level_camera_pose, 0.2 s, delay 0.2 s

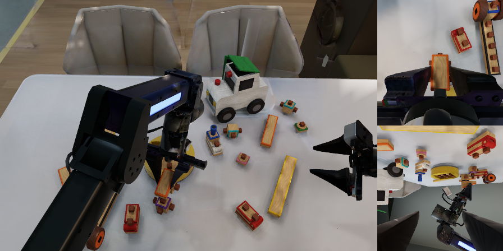R 285 525 341, -84 43 34, -38 -1 -93, 62. L -57 609 332, -19 86 -47, -93 -1 36, 31. Camera 702, 0 76 64, 100 0 0
R571631335416543534462499407062 L486652333481586453407499536031

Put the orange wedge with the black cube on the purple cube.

R571631335416543534462499407063 L486655333481586453407500538000
